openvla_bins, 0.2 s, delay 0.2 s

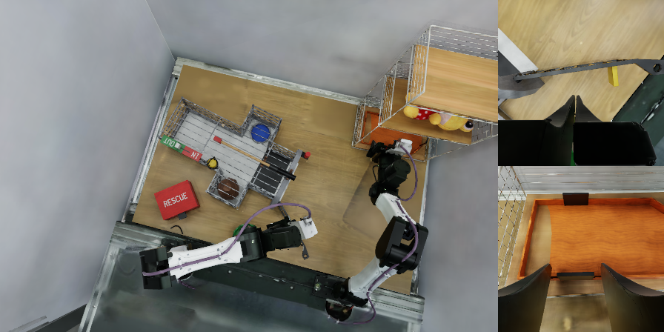R 532 -87 1108, 22 -87 44, 97 23 -4, 61. L 125 216 954, 59 -7 80, 35 92 -18, 0. Camera 1117, 0 -19 -98

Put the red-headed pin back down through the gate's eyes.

126 133 115 129 128 126 193 128 128 128 128 128 128 0
